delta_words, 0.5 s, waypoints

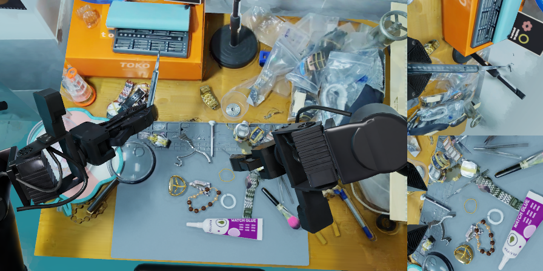R 86 822 198, -33 92 23, -88 -21 -43, 44. L -114 801 286, 69 41 60, 70 -57 -43, 12. Camera 987, 0 96 28, 100 0 0

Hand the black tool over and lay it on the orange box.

R right 59 down 78 near 48 tipnear 9 ccw 15 tipright 19 open 1 L left 116 up 3 away 98 tipnear 12 ccw 10 tipleft 31 close 12
